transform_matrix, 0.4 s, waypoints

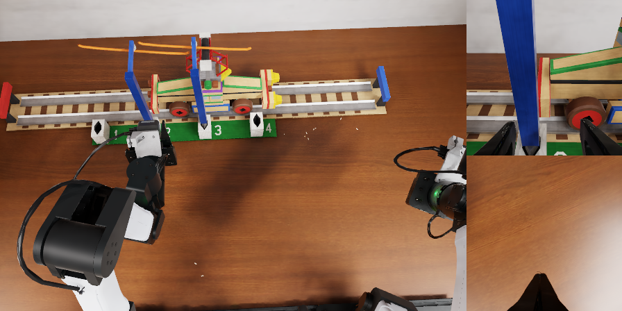R 223 -354 185, 35 -16 -92, -42 -91 0, 0. L 429 192 100, 99 4 -17, 4 -100 1, 46. Camera 29 22 899, 37 -1 -93, -4 -100 0
right matrix: 0.837 -0.418 0.354 0.223 -0.386 -0.908 -0.161 -0.354 0.389 -0.002 -0.921 0.185; gripper: 0.000
left matrix: 0.166 0.039 0.985 0.429 0.020 -0.999 0.036 0.192 0.986 0.013 -0.166 0.100; gripper: 0.046

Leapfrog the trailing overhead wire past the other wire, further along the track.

right matrix: 0.836 -0.419 0.355 0.223 -0.387 -0.908 -0.161 -0.354 0.390 -0.002 -0.921 0.185
left matrix: 0.255 -0.010 0.967 0.441 -0.012 -1.000 -0.007 0.207 0.967 -0.010 -0.255 0.064; gripper: 0.047
